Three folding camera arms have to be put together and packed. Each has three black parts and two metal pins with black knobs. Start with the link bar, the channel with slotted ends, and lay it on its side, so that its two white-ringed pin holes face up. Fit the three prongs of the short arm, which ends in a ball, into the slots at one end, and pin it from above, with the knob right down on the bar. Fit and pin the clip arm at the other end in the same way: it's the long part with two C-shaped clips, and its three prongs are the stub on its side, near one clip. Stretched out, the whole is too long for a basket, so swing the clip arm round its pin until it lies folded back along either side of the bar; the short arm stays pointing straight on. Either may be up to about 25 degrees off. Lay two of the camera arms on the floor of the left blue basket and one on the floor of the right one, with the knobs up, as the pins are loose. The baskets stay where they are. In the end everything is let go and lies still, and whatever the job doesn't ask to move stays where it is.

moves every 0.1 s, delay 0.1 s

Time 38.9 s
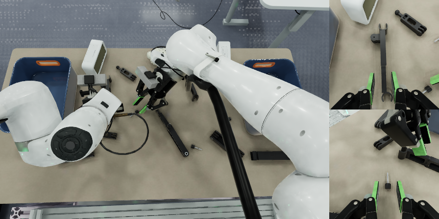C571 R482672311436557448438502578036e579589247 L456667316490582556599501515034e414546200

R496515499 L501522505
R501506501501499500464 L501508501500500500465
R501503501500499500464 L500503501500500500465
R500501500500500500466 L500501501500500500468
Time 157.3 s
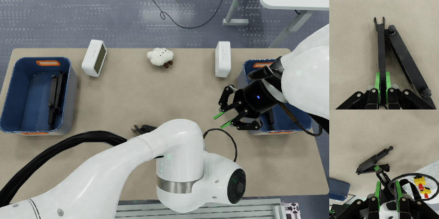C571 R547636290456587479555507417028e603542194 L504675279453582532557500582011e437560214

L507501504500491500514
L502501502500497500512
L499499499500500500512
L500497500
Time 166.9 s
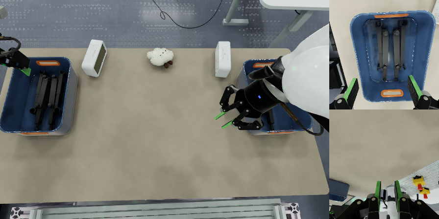C571 R547636290457588478555507417028e603542194 L393636326498600500600502501089e401549209

hold
hold
hold
hold
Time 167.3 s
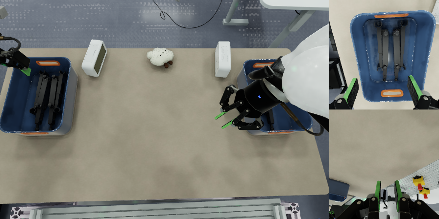C571 R547636290457588478555507417028e603542194 L393636326498600500600502501089e401549209

done
